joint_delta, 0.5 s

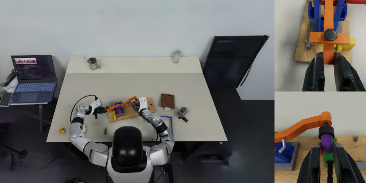R joints -43 -28 20 -12 75 50 -43, 378 -44 124, 81 33 -49, 30 -94 -15, 15. L joints -56 62 -52 43 -46 -5 -71, 343 175 87, 25 -76 -60, -95 -31 -1, 12. Camera -180 -18 1068, 57 -2 -82, 0 -100 2

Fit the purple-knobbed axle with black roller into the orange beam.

R493502503512491494511485 L500500500500500500500488
